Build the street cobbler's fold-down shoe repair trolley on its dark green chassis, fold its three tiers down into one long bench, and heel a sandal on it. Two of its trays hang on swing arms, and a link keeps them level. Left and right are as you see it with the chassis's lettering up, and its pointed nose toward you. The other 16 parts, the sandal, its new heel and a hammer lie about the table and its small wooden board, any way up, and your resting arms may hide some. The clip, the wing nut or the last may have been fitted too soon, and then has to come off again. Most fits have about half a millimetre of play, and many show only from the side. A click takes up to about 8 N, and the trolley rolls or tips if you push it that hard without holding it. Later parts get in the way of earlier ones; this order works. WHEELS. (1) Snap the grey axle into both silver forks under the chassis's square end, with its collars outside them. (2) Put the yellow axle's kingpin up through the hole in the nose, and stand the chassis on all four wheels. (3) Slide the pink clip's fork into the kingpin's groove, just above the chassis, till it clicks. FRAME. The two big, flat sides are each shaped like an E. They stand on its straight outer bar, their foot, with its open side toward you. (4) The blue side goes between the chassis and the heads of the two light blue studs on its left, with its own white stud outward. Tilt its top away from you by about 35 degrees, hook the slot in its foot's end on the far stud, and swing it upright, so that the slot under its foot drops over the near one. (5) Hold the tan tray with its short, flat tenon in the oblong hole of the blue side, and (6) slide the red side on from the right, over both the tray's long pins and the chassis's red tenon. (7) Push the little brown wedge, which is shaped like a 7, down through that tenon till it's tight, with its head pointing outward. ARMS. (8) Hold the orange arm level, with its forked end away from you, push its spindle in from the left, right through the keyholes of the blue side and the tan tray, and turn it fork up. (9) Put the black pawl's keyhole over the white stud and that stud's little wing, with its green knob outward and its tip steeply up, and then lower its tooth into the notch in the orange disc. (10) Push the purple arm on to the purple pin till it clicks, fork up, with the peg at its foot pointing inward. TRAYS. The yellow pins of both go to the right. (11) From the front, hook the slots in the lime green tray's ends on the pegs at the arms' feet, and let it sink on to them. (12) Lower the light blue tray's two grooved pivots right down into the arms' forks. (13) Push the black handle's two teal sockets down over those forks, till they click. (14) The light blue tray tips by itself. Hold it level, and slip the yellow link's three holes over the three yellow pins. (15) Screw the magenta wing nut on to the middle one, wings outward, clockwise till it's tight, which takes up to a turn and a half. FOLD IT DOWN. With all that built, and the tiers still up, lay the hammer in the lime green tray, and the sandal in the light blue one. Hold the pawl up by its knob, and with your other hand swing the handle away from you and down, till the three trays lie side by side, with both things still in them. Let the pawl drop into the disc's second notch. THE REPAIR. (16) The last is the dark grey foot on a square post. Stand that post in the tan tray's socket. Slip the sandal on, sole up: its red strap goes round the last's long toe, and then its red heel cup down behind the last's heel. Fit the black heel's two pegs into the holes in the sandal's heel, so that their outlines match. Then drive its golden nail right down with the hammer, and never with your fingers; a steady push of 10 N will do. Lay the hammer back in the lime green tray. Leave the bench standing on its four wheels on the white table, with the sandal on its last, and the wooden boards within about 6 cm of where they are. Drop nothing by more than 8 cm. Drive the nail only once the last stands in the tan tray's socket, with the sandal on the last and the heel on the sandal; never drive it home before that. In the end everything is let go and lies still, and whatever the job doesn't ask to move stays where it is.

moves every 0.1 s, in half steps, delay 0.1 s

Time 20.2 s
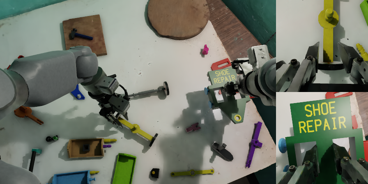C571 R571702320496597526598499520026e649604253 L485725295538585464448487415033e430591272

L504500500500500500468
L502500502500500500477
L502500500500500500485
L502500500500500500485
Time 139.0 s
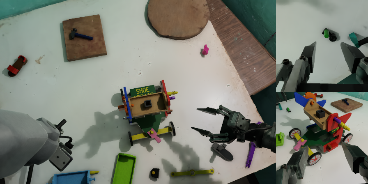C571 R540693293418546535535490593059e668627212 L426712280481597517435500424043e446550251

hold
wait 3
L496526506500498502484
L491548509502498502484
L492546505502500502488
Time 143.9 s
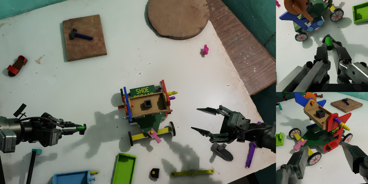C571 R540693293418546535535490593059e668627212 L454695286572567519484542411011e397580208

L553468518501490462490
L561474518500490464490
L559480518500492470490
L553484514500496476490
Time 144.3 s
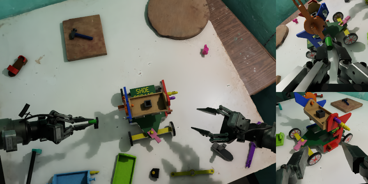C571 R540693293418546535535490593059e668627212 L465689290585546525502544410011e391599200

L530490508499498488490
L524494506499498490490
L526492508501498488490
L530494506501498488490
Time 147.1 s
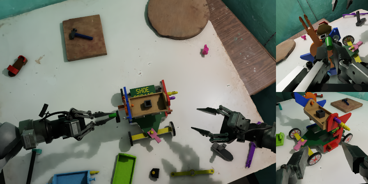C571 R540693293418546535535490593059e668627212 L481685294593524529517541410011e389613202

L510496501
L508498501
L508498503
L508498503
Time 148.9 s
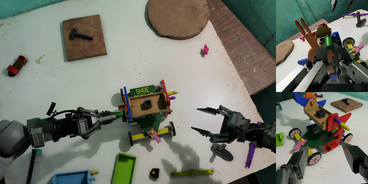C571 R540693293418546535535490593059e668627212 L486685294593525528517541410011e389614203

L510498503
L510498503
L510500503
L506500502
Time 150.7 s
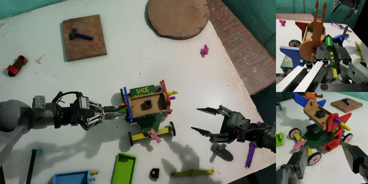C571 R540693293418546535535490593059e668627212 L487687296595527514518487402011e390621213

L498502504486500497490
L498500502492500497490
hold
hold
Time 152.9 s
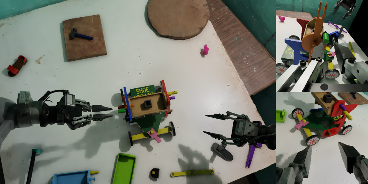C571 R550696290423556531519474595048e669623207 L478685296596526511517479404020e390621211

R537508487515482479500 L495530514526494502520
R545508487520482475500 L493542512526494502515
R545508487520482475500 L493542514526494504505
R543506483518480475500 L497528508514496503500
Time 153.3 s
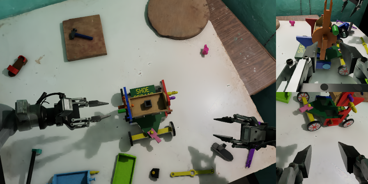C571 R558699287429565529502461592048e670620203 L476690299595525520521497402039e390621211

R545506485518480475500 L500510500
R545506485518480475500
R545508485518480475500
R545508485520480475500
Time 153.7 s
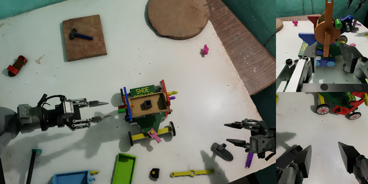C571 R568702284438574528480452585048e670617197 L475692300594525522522500402039e390621211

R545508483520480475500
R543508481518480475500
R543508483518480475500
R543510483518480475500
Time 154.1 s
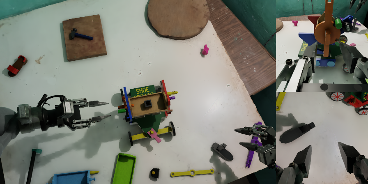C571 R578704281449580530458446573048e670614191 L475692300594525522522500403039e390621211

R545510481516482475500
R544512479516482475500
R544514479516480475500
R542514477516480475500
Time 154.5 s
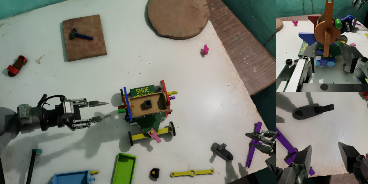C571 R588706278460585535439447559048e669610184 L475692300594525522522500403039e390621211

R544514477516480475500e492460469
R538514477513482479500e492458473
R534514478511484481500
R525510480509488485500
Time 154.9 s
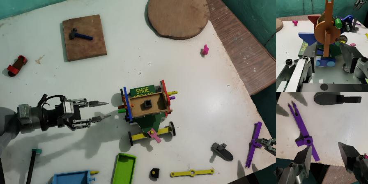C571 R597709276470586541423453543048e668605178 L475692300594525522522500403039e390621211

R511506485505494492500
R507506488502494494500
R511506493505494492500
R513506491505494492500
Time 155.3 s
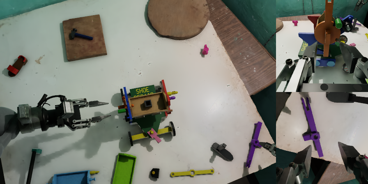C571 R600709274474586543418457537048e667602176 L475692300594525522522500403039e390621211

R511506489504494494500
R511506491504494494500
R511506489503494492500
R509504491502496494500
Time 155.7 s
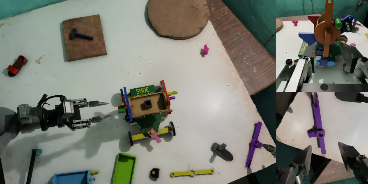C571 R604710273477586546413461531048e666600174 L475692300594525522522500403039e390621211

R502502494
R498502496
R496502498
R496502498
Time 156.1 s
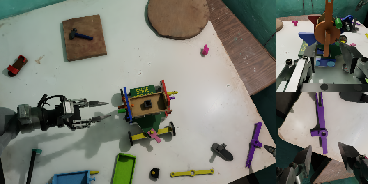C571 R605711272478586546412462529048e666599173 L475692300594525522522500403039e390621211

hold
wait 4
R495524512500500500491
R491542521498500498491
R491542519498500498493
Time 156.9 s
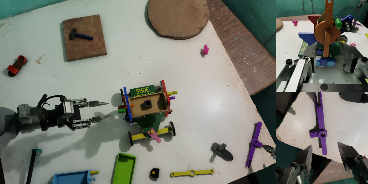C571 R604712273478586547412462529046e666600175 L475692300594525522522500403039e390621211

R491534517
R495532514
R497528512
R499518508
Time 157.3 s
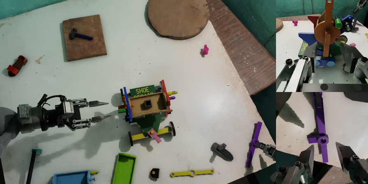C571 R602720276479586546412463529040e669607183 L475692300594525522522500403039e390621211

R502514506
R501514508
R499516508
R500512506
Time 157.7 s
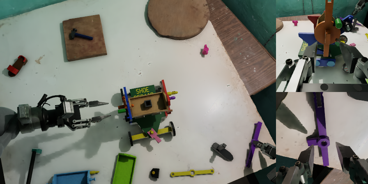C571 R601723278479586546412463529040e670609186 L475692300594525522522500403039e390621211

R500512506
R501514508
R502510506
R504504502498500500461
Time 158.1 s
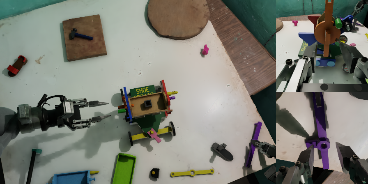C571 R601725279479586546412463529040e670612189 L475692300594525522522500403039e390621211

R504500500498500500461
R504500502500500500472
R504498504500500500478
R504498504500500500479
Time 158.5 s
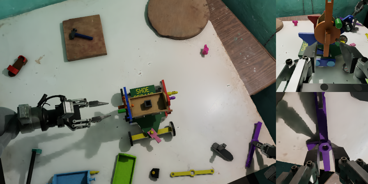C571 R601726279479587545412463529022e670612189 L475692300594525522522500403039e390621211

R502498504500502500479
hold
hold
hold
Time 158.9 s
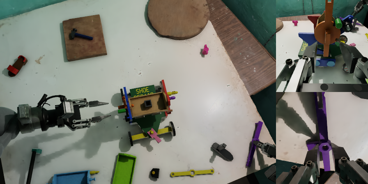C571 R601726279479587545412463530022e670612189 L475692300594525522522500403039e390621211

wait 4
R500490500
R500480500
R490460505496502504490
R479446511489504509490
R462452525483506517490
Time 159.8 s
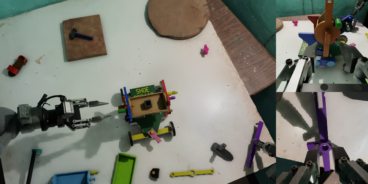C571 R599721279477588542414462533022e670612189 L475692300594525522522500403039e390621211

R453468535477508520490
R449478541475510520490
R451478541477510520490
R449478539474510522490
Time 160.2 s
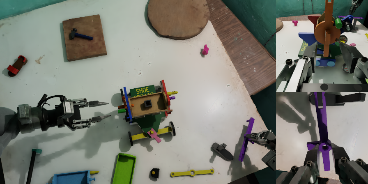C571 R589715283466590527422457546022e670618197 L475692300594525522522500403039e390621211

R451480537474512522490
R451480539474512522490
R451482537472510522490
R451482537472510522490e482546561
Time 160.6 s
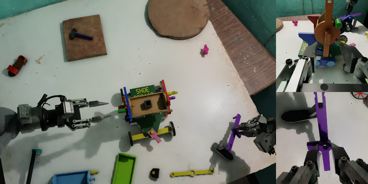C571 R578711288453587511434457561022e668626210 L475692300594525522522500403039e390621211

R451482537472512522490e478546557
R450486533472512522490
R450488533472512522490
R450486533472512522490
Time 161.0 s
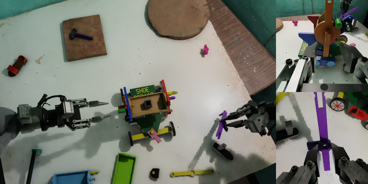C571 R568707293441580499445460573022e665633221 L475692300594525522522500403039e390621211

R451484535472512522490
R452486533470512522490
R450486533470512522490
R450486533470512522490
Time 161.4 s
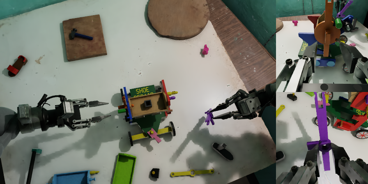C571 R557703298427568488457469585022e659639231 L475692300594525522522500403039e390621211

R450488531470512522490
R450490531470512522490
R450490529470512522490
R473498518483508513490
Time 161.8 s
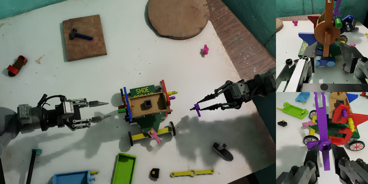C571 R545698305415549481470483594022e652646240 L475692300594525522522500403039e390621211

R475500514485506511490
R471492518481508515490
R467494516481508513490
R483500509489504507490
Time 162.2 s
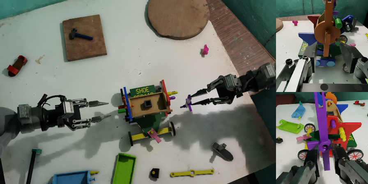C571 R539696308410539480475491596022e647650244 L475692300594525522522500403039e390621211

R487500507492502505490
R485498509489504507490e491498513
R485498509489504507490e491496511
R489504507492504503490
